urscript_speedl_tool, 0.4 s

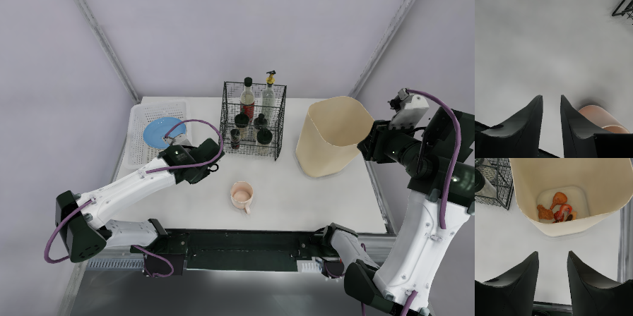R 346 474 326, -7 53 84, 100 0 8, 28. L -147 676 344, -21 80 57, 84 -16 53, 17. Camera 837, -1 86 51, 100 1 0

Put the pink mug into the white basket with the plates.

speedl(in_tool([0.000, 0.000, 0.000, 0.00, 0.00, 0.00]), a=5) # right
rq_move(171) # right
speedl(in_tool([-0.210, 0.115, -0.107, -0.39, -0.13, 0.86]), a=5) # left
rq_move(204) # left
